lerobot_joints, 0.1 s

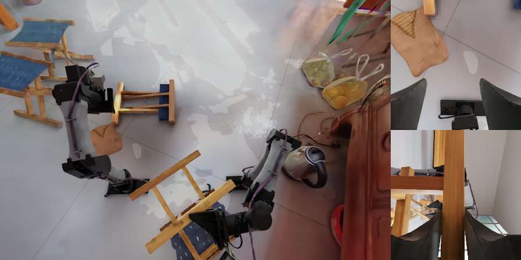R joints 147 60 51 14 50 -100, -167 -22 384, -12 99 4, -13 -6 99, 27. L joints 11 86 110 -86 4 9, 280 357 307, 47 1 -88, 2 -100 0, 67. Camera -182 -21 990, 46 -3 -89, -3 -100 1
{"right_j1.pos": 147.4, "right_j2.pos": 60.3, "right_j3.pos": 50.5, "right_j4.pos": 13.5, "right_j5.pos": 50.4, "right_j6.pos": -100.4, "right_grip.pos": 31, "left_j1.pos": 11.2, "left_j2.pos": 86.2, "left_j3.pos": 110.4, "left_j4.pos": -86.3, "left_j5.pos": 4.5, "left_j6.pos": 9.0, "left_grip.pos": 77}

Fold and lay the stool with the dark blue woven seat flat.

{"right_j1.pos": 147.0, "right_j2.pos": 60.1, "right_j3.pos": 50.5, "right_j4.pos": 13.3, "right_j5.pos": 50.3, "right_j6.pos": -100.2, "right_grip.pos": 24, "left_j1.pos": 11.2, "left_j2.pos": 86.2, "left_j3.pos": 109.9, "left_j4.pos": -86.0, "left_j5.pos": 4.4, "left_j6.pos": 8.9, "left_grip.pos": 78}
